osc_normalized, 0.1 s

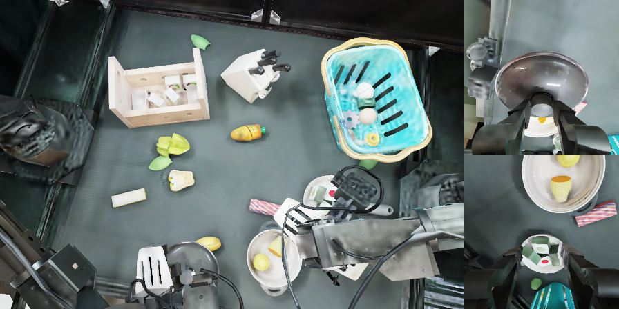R -118 -153 145, 7 -18 -98, 49 87 -12, 43. L -231 68 126, 18 -34 -92, 95 30 8, 26. Camera -128 -4 720, 24 4 -97, 17 -99 0

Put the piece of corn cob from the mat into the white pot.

[0.068, -0.059, 0.060, 0.007, 0.003, -0.044, -0.36, 0.055, -0.160, 0.006, -0.001, 0.011, 0.053, 1.00]
